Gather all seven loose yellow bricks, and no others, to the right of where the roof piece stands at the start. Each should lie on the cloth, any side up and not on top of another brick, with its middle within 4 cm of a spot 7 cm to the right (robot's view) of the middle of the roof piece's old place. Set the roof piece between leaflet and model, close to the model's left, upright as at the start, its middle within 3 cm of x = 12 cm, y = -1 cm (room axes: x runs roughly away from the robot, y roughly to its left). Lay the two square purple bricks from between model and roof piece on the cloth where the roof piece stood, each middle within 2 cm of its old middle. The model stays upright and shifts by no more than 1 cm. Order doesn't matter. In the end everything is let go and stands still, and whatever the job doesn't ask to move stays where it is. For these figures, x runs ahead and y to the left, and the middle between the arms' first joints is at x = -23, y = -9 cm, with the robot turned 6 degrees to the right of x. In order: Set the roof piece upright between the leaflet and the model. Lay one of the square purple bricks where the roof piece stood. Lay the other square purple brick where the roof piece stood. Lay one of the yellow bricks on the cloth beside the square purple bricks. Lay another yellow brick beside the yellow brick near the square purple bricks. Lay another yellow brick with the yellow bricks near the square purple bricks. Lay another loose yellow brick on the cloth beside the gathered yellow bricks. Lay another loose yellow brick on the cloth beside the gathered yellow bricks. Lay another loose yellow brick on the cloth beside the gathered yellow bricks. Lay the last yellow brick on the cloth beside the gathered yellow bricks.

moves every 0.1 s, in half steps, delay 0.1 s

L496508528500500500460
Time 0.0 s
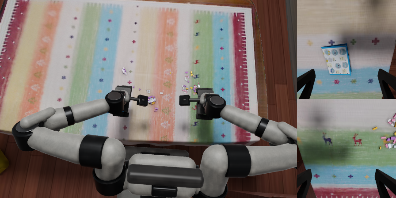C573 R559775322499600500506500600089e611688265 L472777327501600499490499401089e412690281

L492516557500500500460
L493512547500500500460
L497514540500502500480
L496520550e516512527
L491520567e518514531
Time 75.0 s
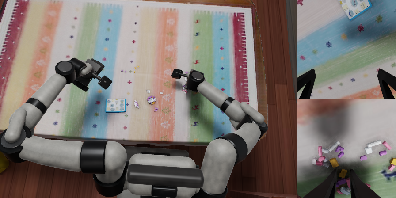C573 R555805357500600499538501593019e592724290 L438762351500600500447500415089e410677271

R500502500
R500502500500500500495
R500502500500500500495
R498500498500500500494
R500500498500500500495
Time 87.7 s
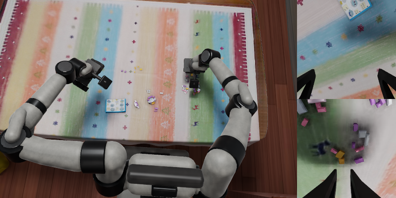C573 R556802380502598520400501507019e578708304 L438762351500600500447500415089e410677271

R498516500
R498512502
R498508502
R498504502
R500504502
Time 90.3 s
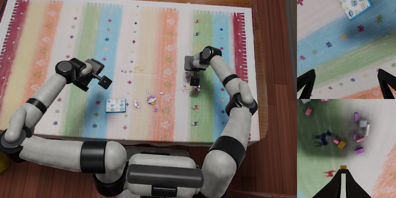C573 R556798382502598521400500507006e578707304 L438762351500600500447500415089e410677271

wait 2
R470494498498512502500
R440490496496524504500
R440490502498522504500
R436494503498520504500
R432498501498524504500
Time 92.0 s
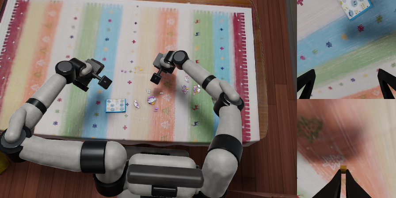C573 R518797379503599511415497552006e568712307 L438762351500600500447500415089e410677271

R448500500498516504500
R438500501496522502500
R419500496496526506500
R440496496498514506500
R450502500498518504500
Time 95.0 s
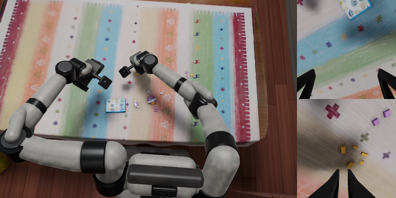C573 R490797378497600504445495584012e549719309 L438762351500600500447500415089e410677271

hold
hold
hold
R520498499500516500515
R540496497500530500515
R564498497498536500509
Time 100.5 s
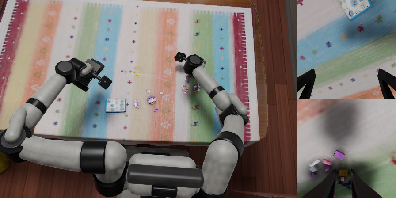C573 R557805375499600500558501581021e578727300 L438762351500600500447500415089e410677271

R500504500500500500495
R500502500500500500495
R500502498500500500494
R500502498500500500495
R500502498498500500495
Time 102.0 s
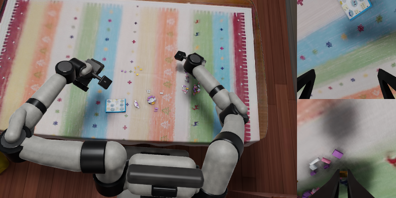C573 R557802376499600500558501582010e578725300 L438762351500600500447500415089e410677271

R502482502
R500496496
R500498496
R500498496
R500498496
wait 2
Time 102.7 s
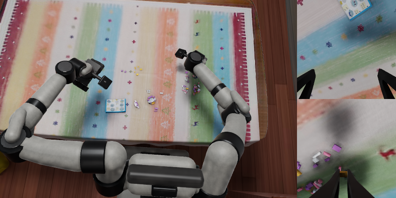C573 R557799377499600500558500581010e579723301 L438762351500600500447500415089e410677271

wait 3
R470494502502488500500
R442488502502478500500
R442488504502478500500
R435488511504478502500
R430492509504476500500
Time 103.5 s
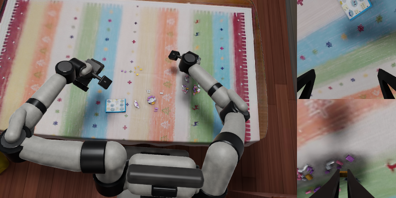C573 R549798376500600500549501587010e577722302 L438762351500600500447500415089e410677271

R420496506504474500500
R416498506504476502500
R426498507502478500500
R428500507502476500500
R422498508502474500500
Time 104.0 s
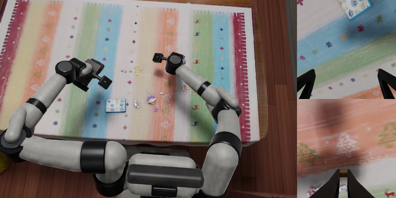C573 R531797376499600501531499595010e569722305 L438762351500600500447500415089e410677271

R422496508504476500500
R422498506504476500500
R422498506502476500500
R422498506502476500500
R420496506502476500500
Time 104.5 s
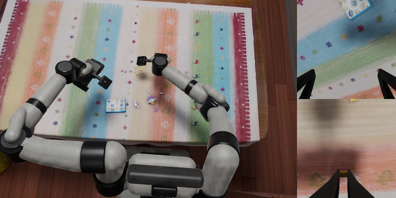C573 R512798377499600502511498599010e559721307 L438762351500600500447500415089e410677271

R420502504502474502500
R420506504502472502500
R436508503504476500500
R446520500502474500500
R452532500502468500500
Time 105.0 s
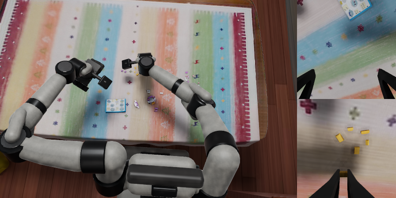C573 R495798378498600503489497599010e547721309 L438762351500600500447500415089e410677271

R470536500502480500500
R484530501502494502500
R492518505
R496510502
R494504502502500502514
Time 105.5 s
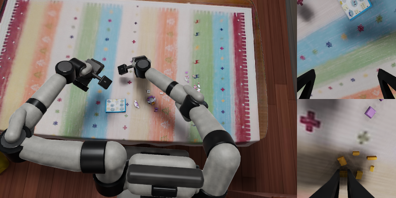C573 R491805377499600503479497598010e541722308 L438762351500600500447500415089e410677271

R494500504502498502506
R496500504
R496500502
R496500502
hold
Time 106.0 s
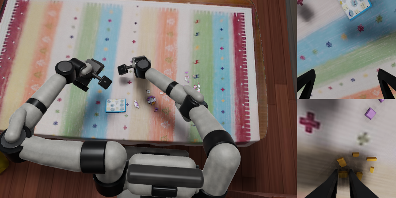C573 R490805378498600503478496598016e541722308 L438762351500600500447500415089e410677271

hold
R500490506
R505480510
R518464503
R530450496
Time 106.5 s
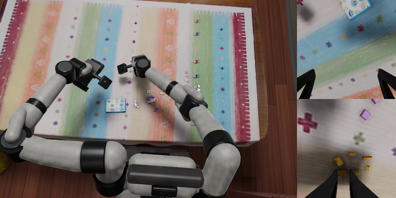C573 R490803379497600504478495597016e541722308 L438762351500600500447500415089e410677271

R530470496
R524496498
R510504495
R506504494
R506504494
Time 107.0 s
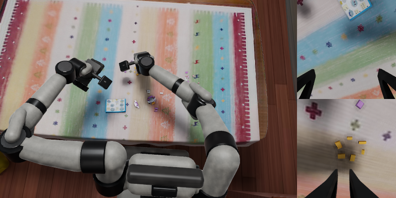C573 R493797379496600506477494597016e548720309 L438762351500600500447500415089e410677271

R506504494
R504502496
R500500498
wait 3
R527496490498506500505
R555496480498510498505
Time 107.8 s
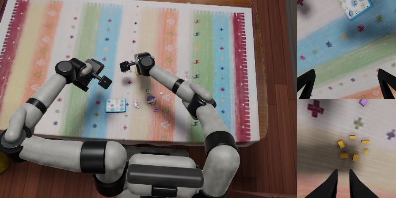C573 R494797378497600504478495597017e549720309 L438762351500600500447500415089e410677271

R559500486500508496500
R567502489500508498500
R565498481500508500500
R577498480500508498500
R556502492500506496500
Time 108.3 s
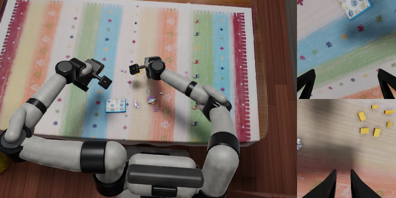C573 R507797372497600502485498599020e563720307 L438762351500600500447500415089e410677271

R554500492502506498500
R555496486502506500500
R575498482500508500500
R560502494500508498500
R553500490502506498500
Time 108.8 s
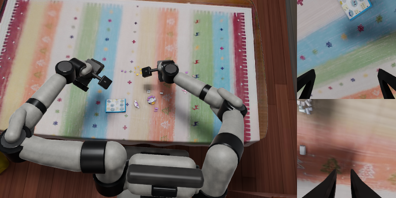C573 R522797367498600501490499600020e575719302 L438762351500600500447500415089e410677271

R553498484502506500500
R571500479500508498500
R558504492500508498500
R551502490502506498500
R553498484502506500500
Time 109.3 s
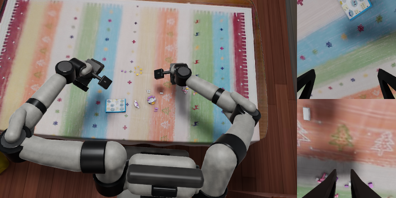C573 R535797363499600500495500600020e585716298 L438762351500600500447500415089e410677271

R567500481500508500500
R557504490500508498500
R539504491
R530498496502504502500
R532500494
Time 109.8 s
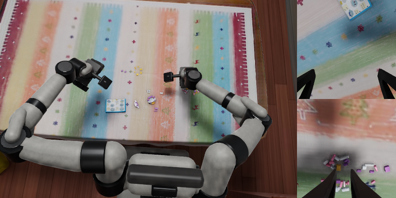C573 R546798358500600499500501600020e592714293 L438762351500600500447500415089e410677271

R534502498502504500500
R522500498
R514498501502502502500
R510498503
R504502506
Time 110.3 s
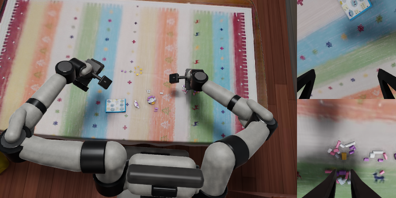C573 R552798356500600498503502600020e596713290 L438762351500600500447500415089e410677271

R498506506
R498510506
R499510508
R501510510
R501506510
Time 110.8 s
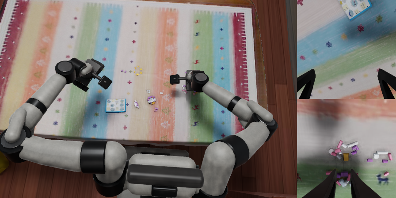C573 R553800355500600497504503600020e596714289 L438762351500600500447500415089e410677271

R501500510
R501498510
R501498512
R501498512
R501498510
R501500508
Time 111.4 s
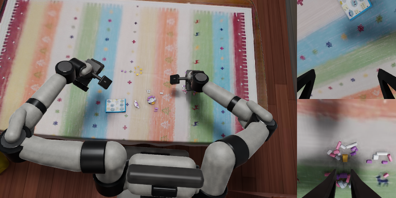C573 R553801356499600498504502600020e596714289 L438762351500600500447500415089e410677271

R500500504
hold
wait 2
R500512500502490500495
R500524500502482500495
R504524496498488498500
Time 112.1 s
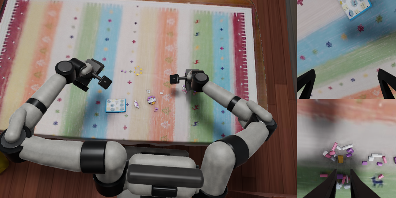C573 R552801358499600500499500600017e596715289 L438762351500600500447500415089e410677271

R506516494
R498510494
R498508494
R499510492
R500510494
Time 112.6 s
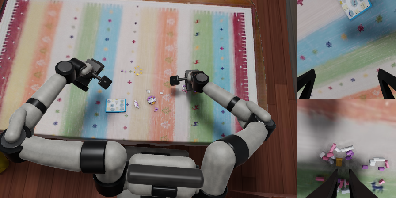C573 R553804358500600500496500600015e595716289 L438762351500600500447500415089e410677271

R500510494
R500510494
R498506496
R494504496
R492504497
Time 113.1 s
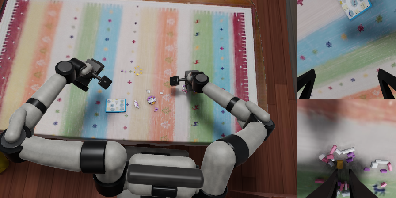C573 R553805358500600500496500600015e595716289 L438762351500600500447500415089e410677271

R494504496
R498506494
R500506494
R502506494498500500495
R502506494498500500495
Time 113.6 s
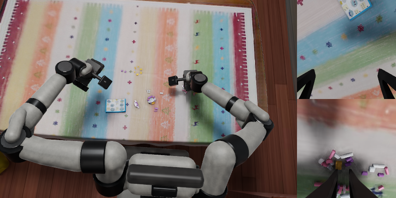C573 R551805358499600500495500600014e594717290 L438762351500600500447500415089e410677271

R504504494498502498495
R504504494500502498495
R502504496500500500495
R502504496
R500502494
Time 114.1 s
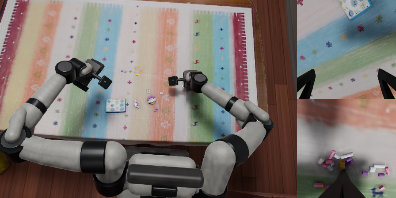C573 R551805358499600500495500600000e594717290 L438762351500600500447500415089e410677271

R498502496
R502492498
R504482502
R502464504
R500448506
R499460508
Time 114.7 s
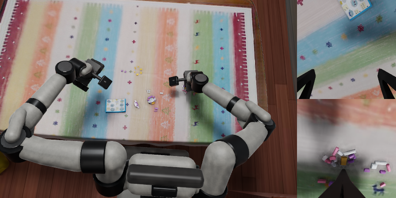C573 R551802357499600500495500600000e595716289 L438762351500600500447500415089e410677271

R502482506
R504494502
R504496500
R502496500
R500496502
